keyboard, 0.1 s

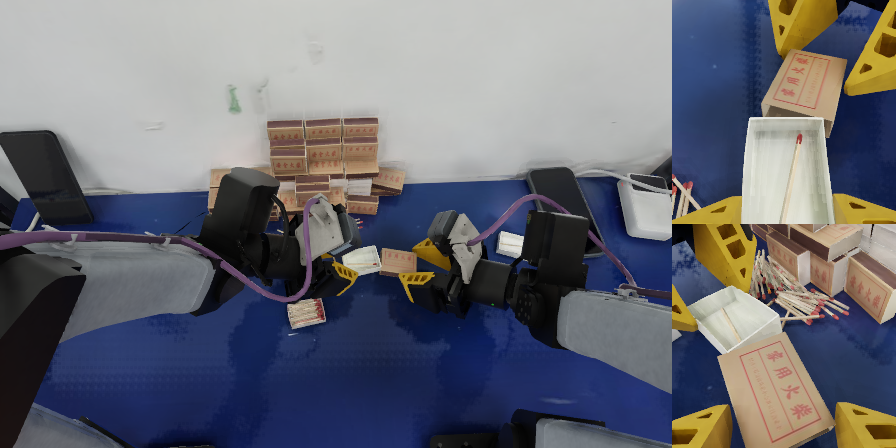R 121 550 225, -79 45 41, 50 9 86, 41. L 26 551 227, 84 52 14, 21 -8 -97, 31. Camera 604, 2 89 46, 100 -2 0

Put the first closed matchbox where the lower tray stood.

R> a1 r1 l1 x6 L> d1 r1 s4 e1 j1 x7
